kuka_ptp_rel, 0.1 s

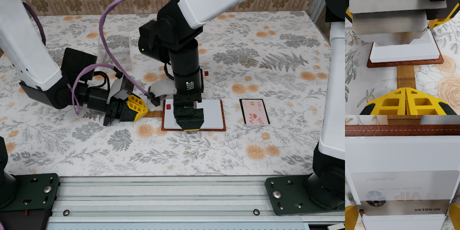R joints 47 111 70 -54 5 -37, 211 -69 22, 1 -12 -99, 100 -2 1, 93. L joints -28 114 25 43 59 45, 216 54 13, -3 -93 -37, -100 5 -4, 0. Camera -161 -33 457, 63 2 -77, 0 -100 -2

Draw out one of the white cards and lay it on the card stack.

R: PTP_REL {A1 -0.25, A2 0.30, A3 -0.18, A4 0.23, A5 0.05, A6 0.02}
R: GRIP(92.8)
L: PTP_REL {A1 0.14, A2 -0.04, A3 0.02, A4 -0.23, A5 0.09, A6 0.20}
